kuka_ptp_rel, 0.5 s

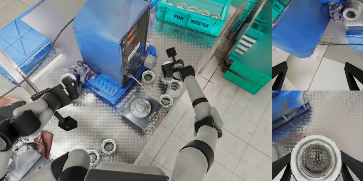R joints -39 20 -32 -66 33 42 -12, 637 -156 52, 57 28 -77, 44 -90 -1, 69. L joints 41 74 126 -140 31 -35 -91, 281 238 446, 78 -4 -62, -29 86 -42, 89. Camera -38 -20 1115, 44 3 -90, 7 -100 1

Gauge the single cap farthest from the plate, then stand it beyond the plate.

R: PTP_REL {A1 -3.03, A2 14.84, A3 -8.63, A4 -21.07, A5 4.14, A6 1.57, A7 -8.84}
R: GRIP(28.2)
